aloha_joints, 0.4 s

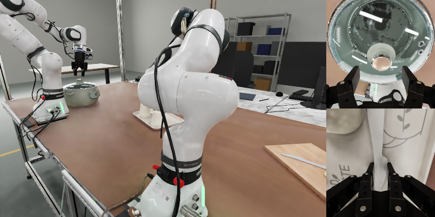R joints 18 49 37 -95 -36 131 -6, 436 -11 23, 0 0 -100, 97 -23 0, 26. L joints 0 -40 28 -159 18 109 -8, 235 666 226, -20 -9 -98, 36 -93 1, 70. Camera -379 -819 469, 68 66 -33, 70 -72 0
[-0.002, -0.704, 0.484, -2.780, 0.319, 1.895, -0.148, 0.80, 0.311, 0.859, 0.638, -1.655, -0.634, 2.294, -0.111, 0.29]

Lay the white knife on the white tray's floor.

[-0.002, -0.704, 0.484, -2.782, 0.319, 1.895, -0.148, 0.80, 0.311, 0.859, 0.638, -1.655, -0.634, 2.294, -0.111, 0.43]
